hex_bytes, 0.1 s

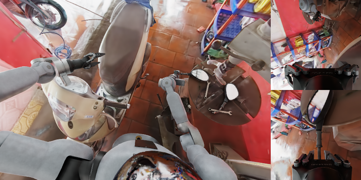R 357 958 516, 50 63 59, -2 69 -73, 29. L -186 633 438, 76 40 51, -49 87 6, 102. Camera 962, 0 93 36, 100 0 0

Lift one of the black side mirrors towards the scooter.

8008008007FE8077FDFFF800800800800800800000
